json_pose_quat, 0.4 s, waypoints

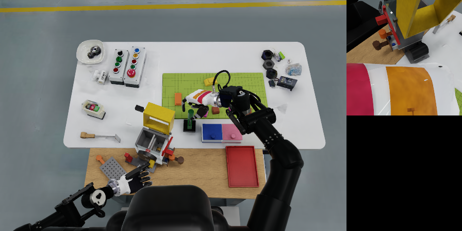R 479 -64 192, -50 58 -64, 75 66 1, 38, tips -71 108 181, -80 174 201, -69 120 145, -87 120 134, -108 124 127. L 284 80 152, 65 -67 36, 18 -32 -93, 17, tips -1 144 169, 5 187 182, 17 144 132, 32 153 122, 53 161 116. Camera 19 -29 1207, 41 2 -91, 2 -100 -2
{"right": {"position": [0.479, -0.064, 0.192], "rotation": [0.385, -0.370, -0.826, -0.179], "gripper": 0.038, "thumb": [-0.071, 0.108, 0.181], "index": [-0.080, 0.174, 0.201], "middle": [-0.069, 0.120, 0.145], "ring": [-0.087, 0.120, 0.134], "little": [-0.108, 0.124, 0.127]}, "left": {"position": [0.284, 0.080, 0.152], "rotation": [0.271, -0.237, 0.516, -0.778], "gripper": 0.017, "thumb": [-0.001, 0.144, 0.169], "index": [0.005, 0.187, 0.182], "middle": [0.017, 0.144, 0.132], "ring": [0.032, 0.153, 0.122], "little": [0.053, 0.161, 0.116]}}

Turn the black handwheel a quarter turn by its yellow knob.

{"right": {"rotation": [0.386, -0.371, -0.826, -0.179], "gripper": 0.044, "index": [-0.080, 0.173, 0.201]}, "left": {"position": [0.283, 0.078, 0.154], "rotation": [0.268, -0.230, 0.516, -0.780], "gripper": 0.040, "thumb": [-0.001, 0.139, 0.171], "index": [0.004, 0.196, 0.183]}}
